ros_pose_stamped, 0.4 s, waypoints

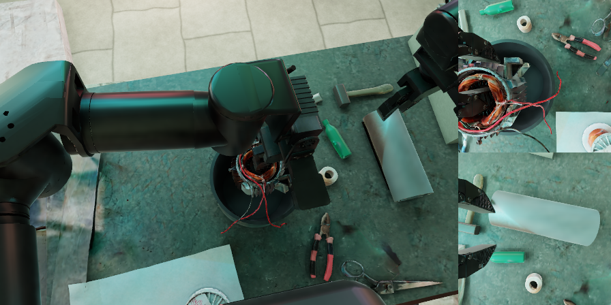R 475 -423 177, 0 0 -100, -32 95 0, 52. L 349 -95 238, 0 -1 -100, -13 99 -1, 42. Camera 166 20 870, 33 -3 -94, -10 -100 0
right_pose: {position: {x: 0.4751, y: -0.4231, z: 0.1769}, orientation: {x: 0.162, y: -0.987, z: -0.002, w: 0.001}}
right_gripper: {position: 0.0520}
left_pose: {position: {x: 0.3486, y: -0.0951, z: 0.2378}, orientation: {x: -0.063, y: 0.998, z: -0.005, w: 0.002}}
left_gripper: {position: 0.0419}

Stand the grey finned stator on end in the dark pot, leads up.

right_pose: {position: {x: 0.4752, y: -0.4231, z: 0.1769}, orientation: {x: 0.163, y: -0.987, z: -0.002, w: 0.000}}
right_gripper: {position: 0.0527}
left_pose: {position: {x: 0.3466, y: -0.0941, z: 0.1594}, orientation: {x: -0.060, y: 0.998, z: 0.000, w: -0.001}}
left_gripper: {position: 0.0000}
